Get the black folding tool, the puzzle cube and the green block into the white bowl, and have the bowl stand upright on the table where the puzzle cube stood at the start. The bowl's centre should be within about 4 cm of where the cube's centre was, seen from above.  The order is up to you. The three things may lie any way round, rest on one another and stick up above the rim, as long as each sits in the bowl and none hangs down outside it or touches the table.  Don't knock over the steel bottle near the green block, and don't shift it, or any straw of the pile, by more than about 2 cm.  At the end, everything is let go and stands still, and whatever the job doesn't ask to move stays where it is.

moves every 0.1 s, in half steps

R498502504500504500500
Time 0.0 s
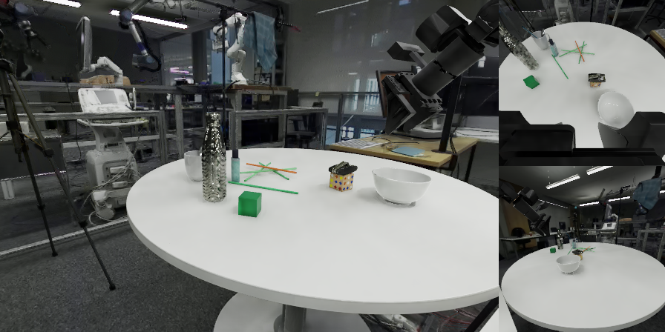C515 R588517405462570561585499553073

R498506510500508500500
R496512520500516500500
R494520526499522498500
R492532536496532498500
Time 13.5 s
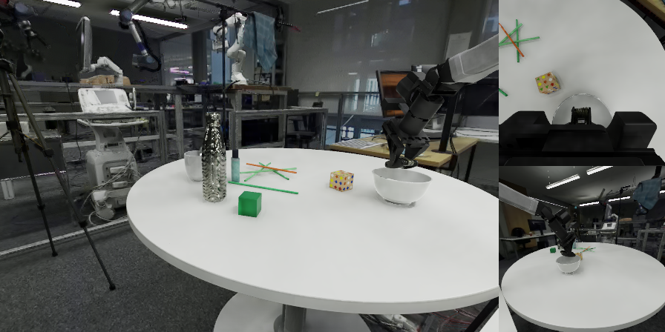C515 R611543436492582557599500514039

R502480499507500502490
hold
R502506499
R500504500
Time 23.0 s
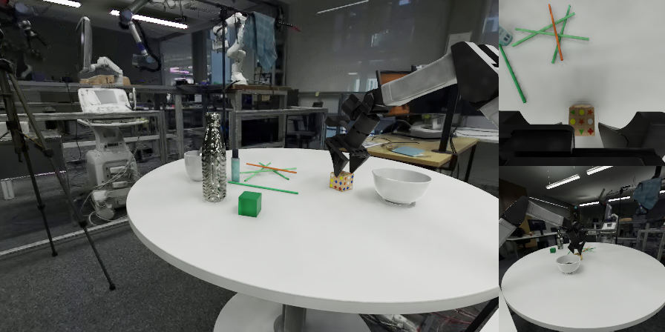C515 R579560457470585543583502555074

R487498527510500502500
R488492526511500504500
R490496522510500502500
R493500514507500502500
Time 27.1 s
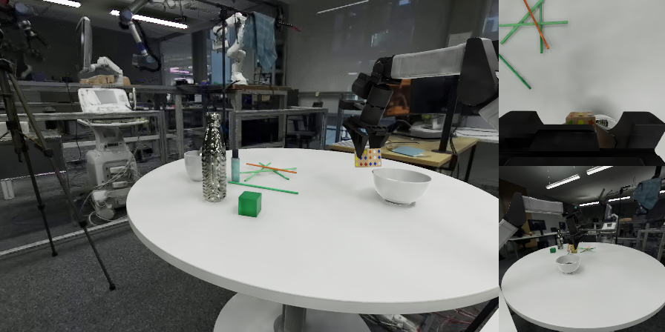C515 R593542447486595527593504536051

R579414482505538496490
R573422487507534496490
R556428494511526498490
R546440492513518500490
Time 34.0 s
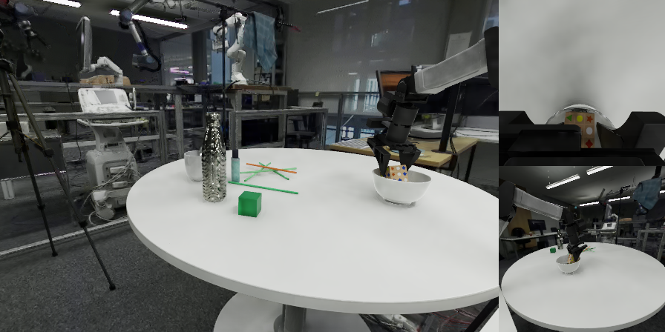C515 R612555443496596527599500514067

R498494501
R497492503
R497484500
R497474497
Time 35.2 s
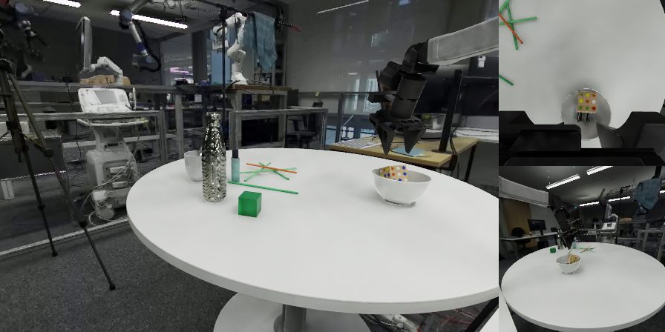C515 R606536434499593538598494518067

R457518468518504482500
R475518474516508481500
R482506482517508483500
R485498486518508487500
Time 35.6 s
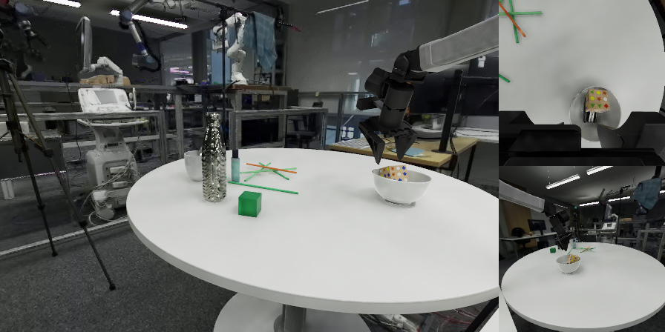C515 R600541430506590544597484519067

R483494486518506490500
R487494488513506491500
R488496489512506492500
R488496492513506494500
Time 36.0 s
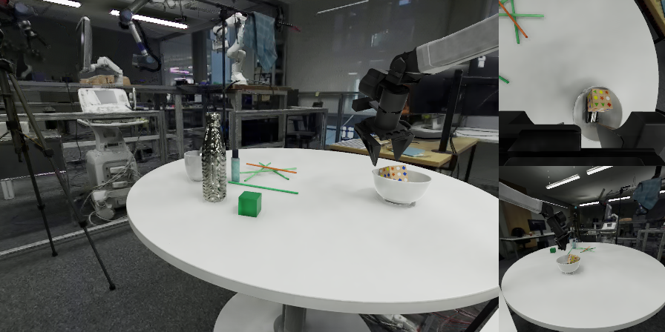C515 R597541429510587548596479517067

R488498489512504495500
R487496488512504495500
R488494489510504497500
R492492491509504498500
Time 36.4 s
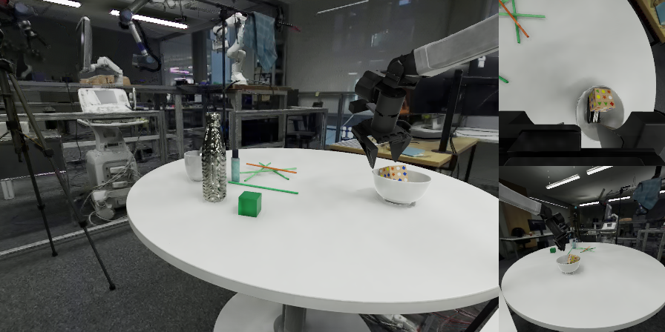C515 R595542428512585551596476517067

R496492495507504499500
R499490496507504499500
R496490495506502500500
R496490495
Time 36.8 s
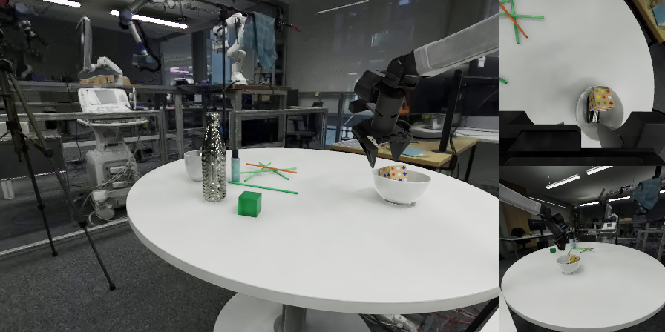C515 R595542428513585552596475515067

R496492495
R497496497
hold
hold
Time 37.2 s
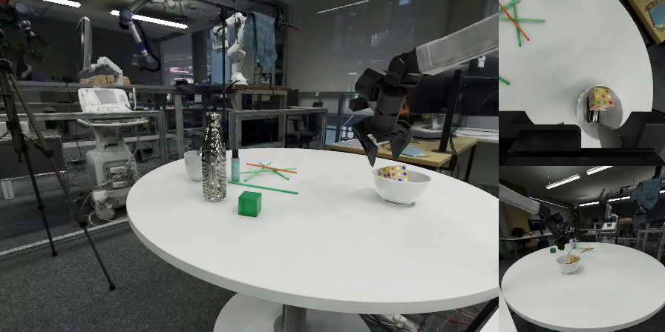C515 R595541427513584553596476515067

hold
hold
R498510504500500500474
R499518508500500500474
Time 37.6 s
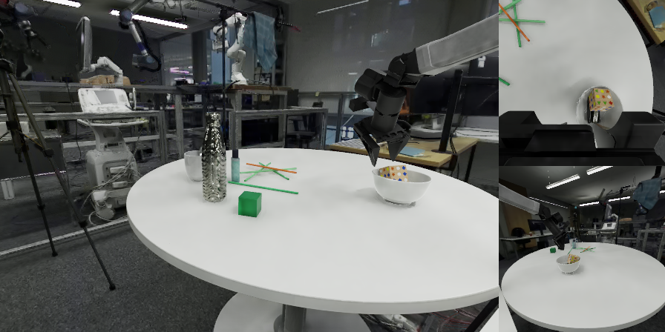C515 R595541428513583554596476514043

R500534513499500498487
R502550517496500498508
R507562520495500497500
R508572519490500495500
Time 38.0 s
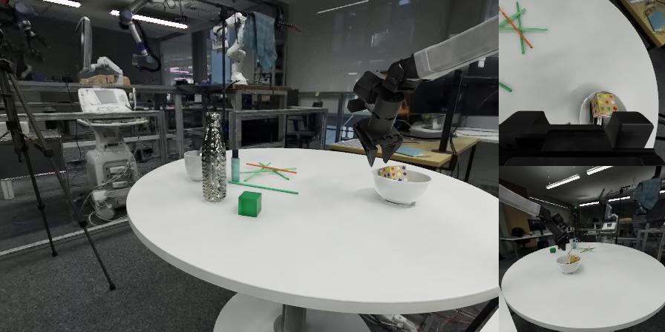C515 R593544431511581558597478513040

R511570509488498492500
R515564508488498492500
R516556510489498493500
R516554513490498495500
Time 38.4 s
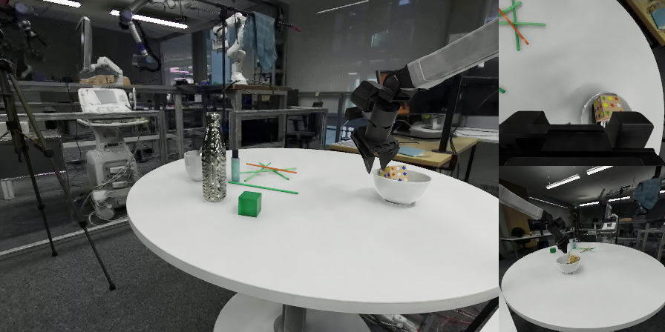C515 R593549433511581557597477513040

R516552507489498493500
R514552504488498495500
R512550505488498495500
R511552507488498495500
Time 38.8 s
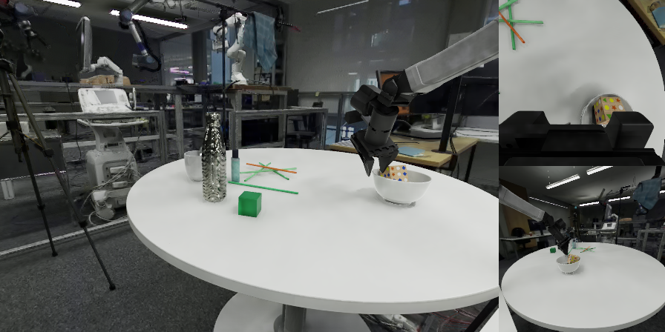C515 R594551434512581557596477513040

R512554505488498495500
R512548505490498495500
R513542502490498495500
R513540500489498496500
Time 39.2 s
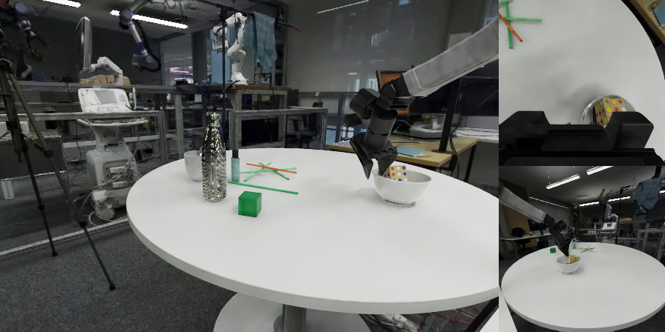C515 R594553435512581557596477512040

R513538500489498496500
R513538500488498495500
R510538499488496495500
R507530499492496497500
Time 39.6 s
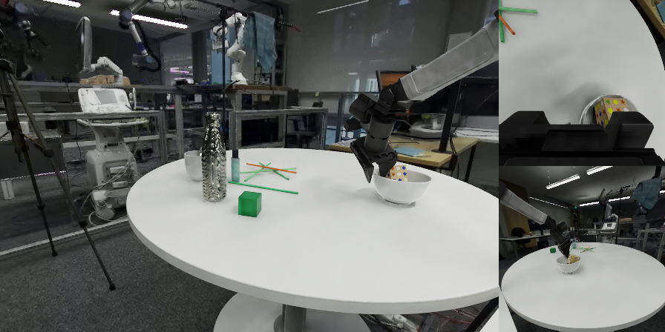C515 R595557435514583554596475513040

R502514499
hold
hold
hold
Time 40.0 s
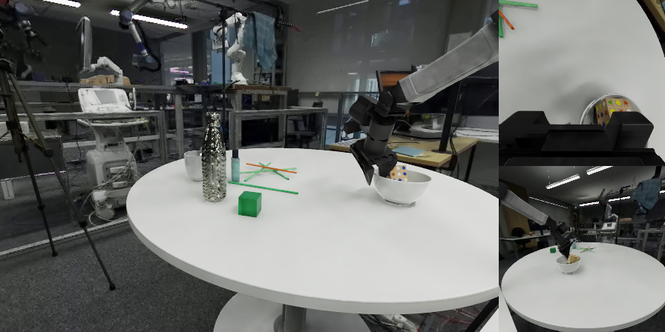C515 R595558435513583554596475515040

hold
hold
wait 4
R501498502500502500460
R501498502500502500460
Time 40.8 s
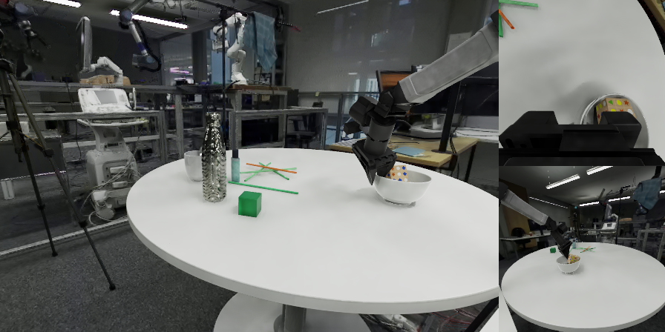C515 R596558435513583554596475515016

R498498501500502500475
R496498501498500501493
R494498500498500501493
R494498500500500503493
R493488504
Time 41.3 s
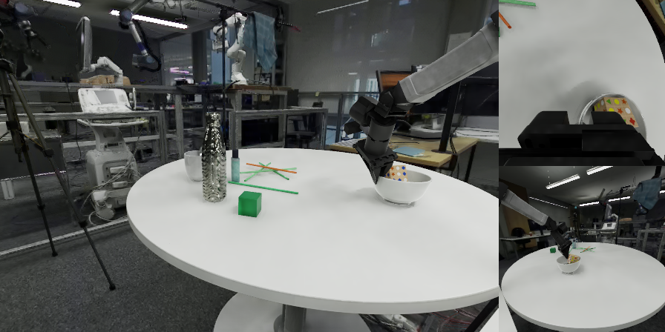C515 R596558435514583553596474515007

R493480504
R488458508
R482438516
R466412531508494503495
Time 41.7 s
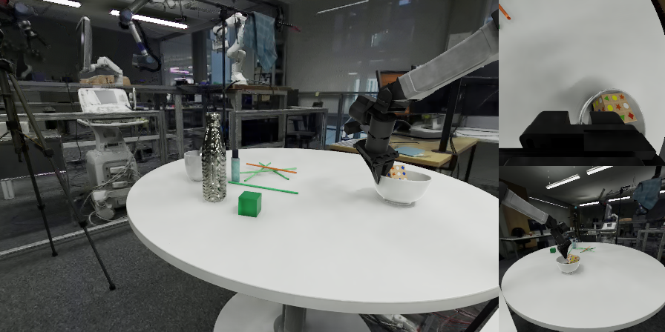C515 R595557431513588546596477517005

R460388545515492503495
R451384563523484502495
R441388569526476499495
R434412567523466496495
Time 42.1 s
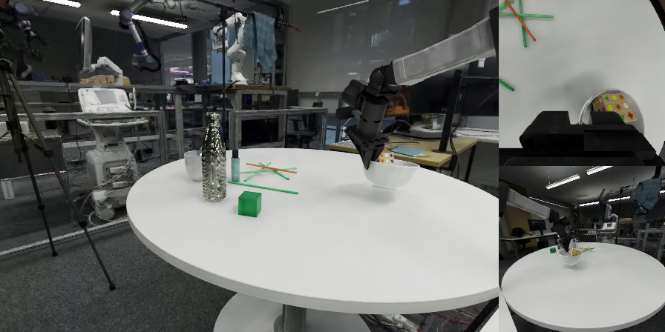C515 R587547437506588547595481523005

R431434561520460493495
R431454561518458493495
R433460560518458493495
R436468560520460493495
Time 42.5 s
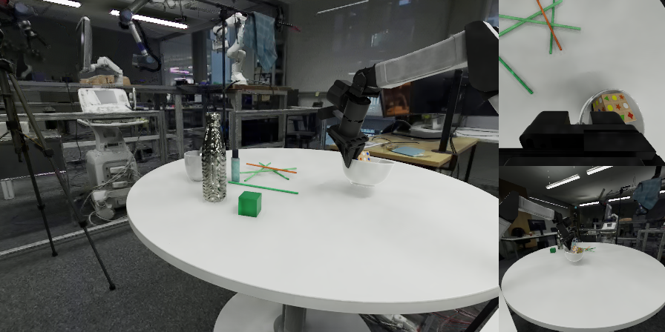C515 R576549443496589546589483541005

R439474558522464495495
R449480554523472496495
R456482551523480496495
R473468542523488496495
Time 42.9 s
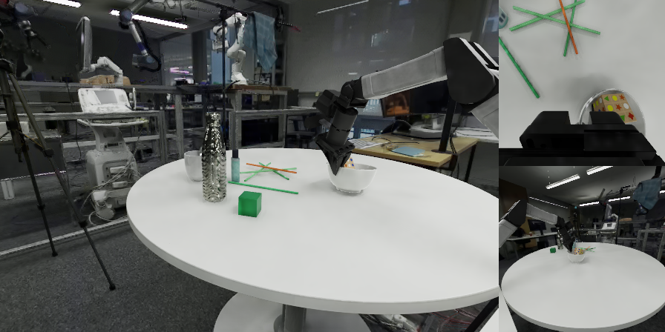C515 R569556447490589545583483552005

R479468539523492496495
R482478534520494496495
R482484531519496497495
R484488527516496497495
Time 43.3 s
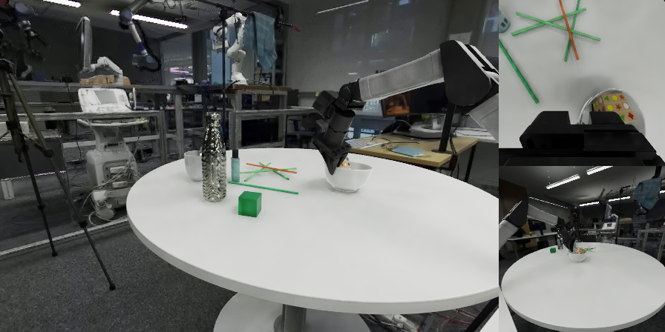C515 R567556450489587549583481553005

R485492523513496497495
R486496520512496495495
R484500519510496497495
R484506519509496498495
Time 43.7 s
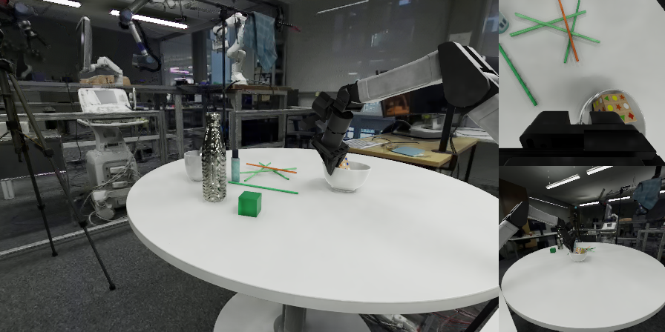C515 R567557451490586550582478553005

R483508517509496498495
R485506516507498499495
R486504512507498499495
R488502510
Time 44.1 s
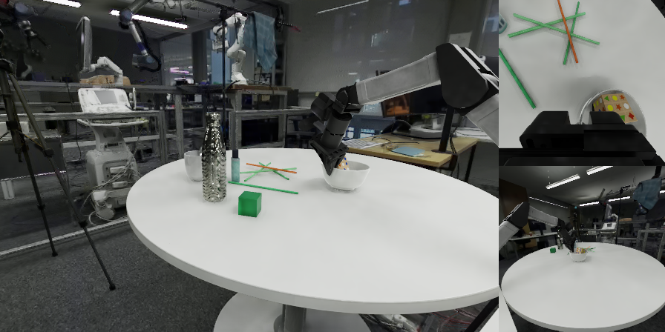C515 R566557452491585552582477552005

R488502510
R489504509
R489504509
R491502505
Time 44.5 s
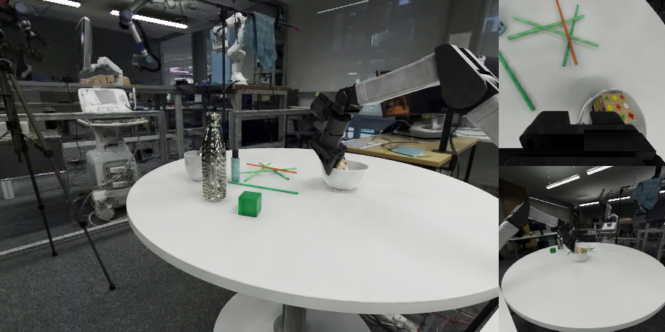C515 R566558453491584553582476552005

R493502501
R493500501
R494500500
R496498501
R496498501
R496500501
R496500501
R496498501
hold
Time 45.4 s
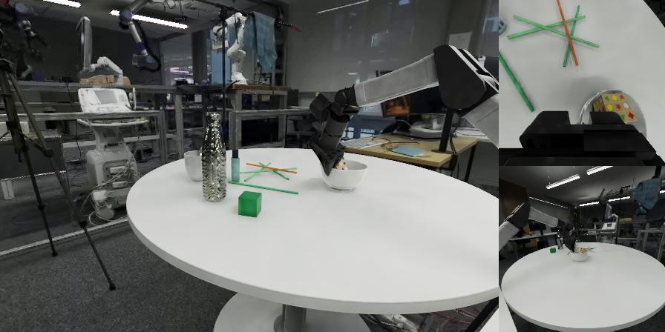C515 R565558453491584554582475552005

hold
hold
hold
R499500498498498501525
R497500497498498501525
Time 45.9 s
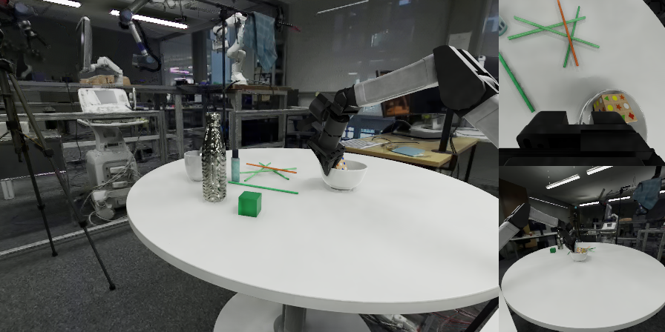C515 R564558453490584554581476553019

R499500498498500501521
R507496499
R511494501
R511496501
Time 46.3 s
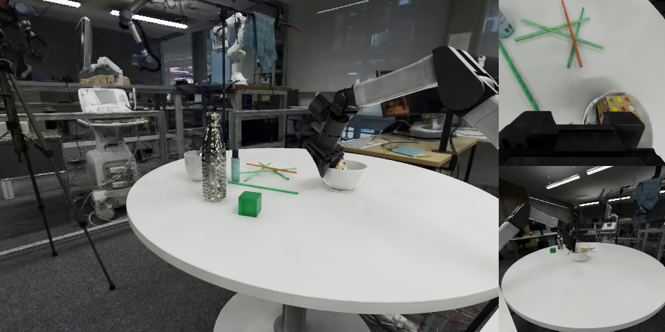C515 R563559453488584553581478554030

R511496501
R511496501
R510486499
R510476497
R508452493
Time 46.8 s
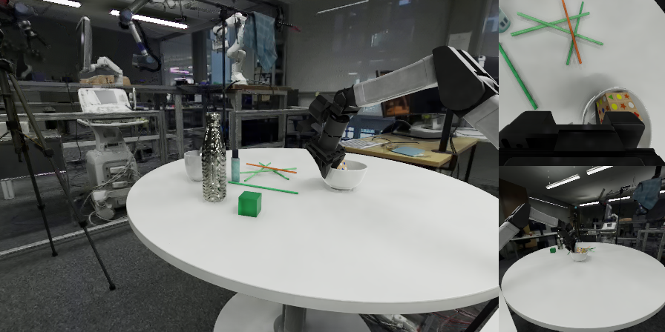C515 R565559451490586551581477554030

R503428492
R498400486507500505500
R493378480511498507500
R470380468512492511500
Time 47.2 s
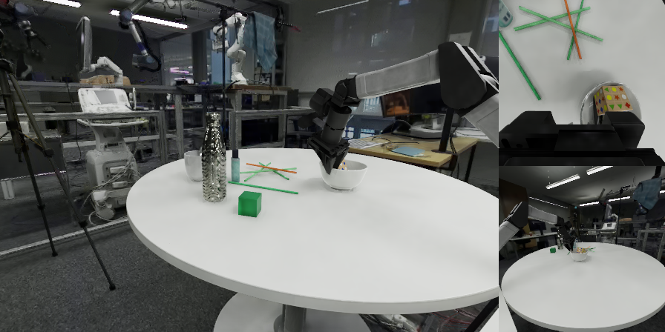C515 R566552448492588548580477556030

R451388458513486518500
R436418447510480521500
R432452440504476520500
R433482431499472517500
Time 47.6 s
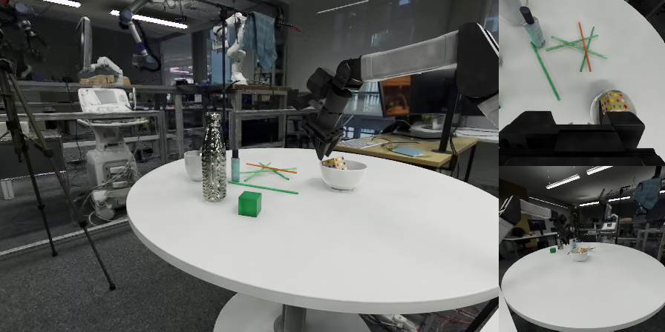C515 R556542442481583552576479561030

R436502426493470514500
R436504426493468514500
R436496428495468515500
R436486428496468517540
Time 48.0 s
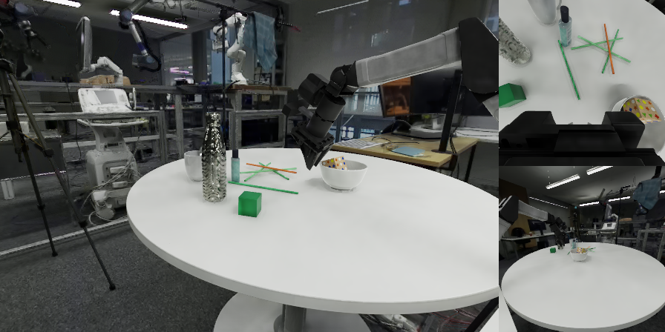C515 R545547432470584545568485572036

R436484428496468517540
R436484426496466517531
R436488426496466517509
R439490426496466517500
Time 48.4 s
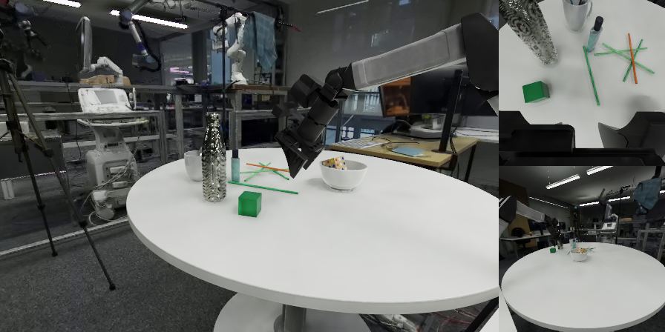C515 R534549423459583538557491582074

R439490426496466517500
R441488425496468517500
R444486429497468515500
R462484443498476513500
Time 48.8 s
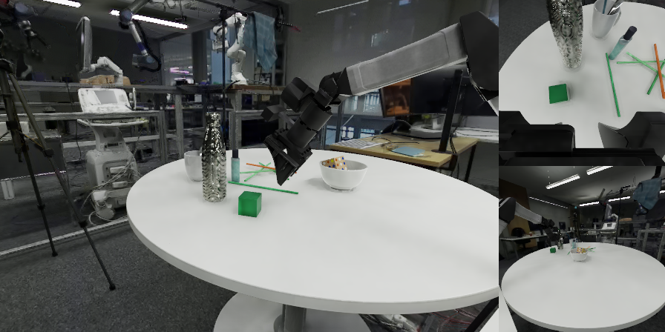C515 R524551414448580530545496589074

R470484452498478510500
R475486458498482510500
R475488461498482510500
R477492461498482507500
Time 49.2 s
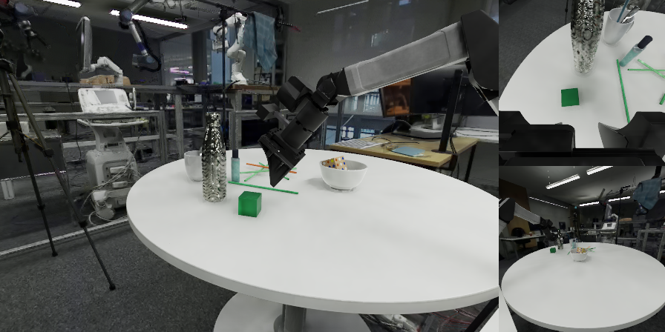C515 R519550409443578526539498592074

R487494466497486505500
R489496472498488504500
R489498475498488504500
R489500475498488504500
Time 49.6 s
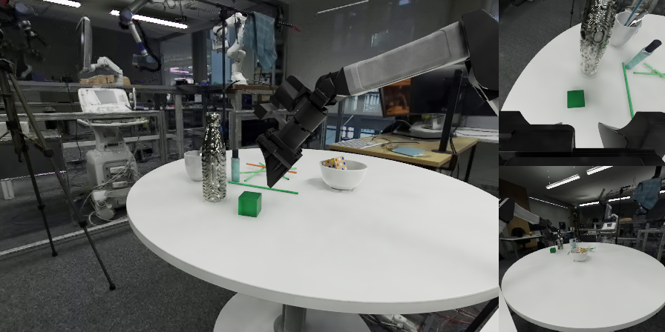C515 R516550407441577523536499593074

R488500474498488504500
R487504472497488503500
R492504475497490503500
R496504480497492503500
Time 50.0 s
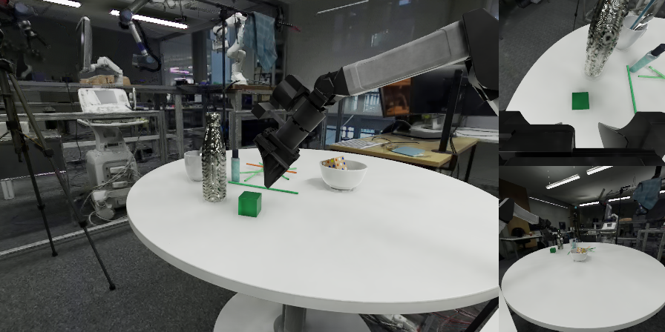C515 R514549405439576521533500594074

R498506486498492501500
R501506486497494500500
R501506486497494500500
R501506486497494500500
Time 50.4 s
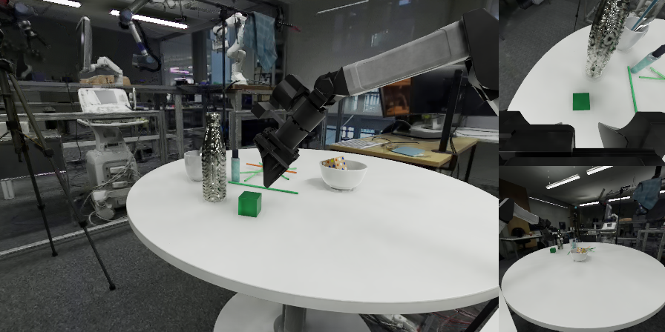C515 R514549404439576521532500595074

R502506487
R502506490
R502502493
R502496499
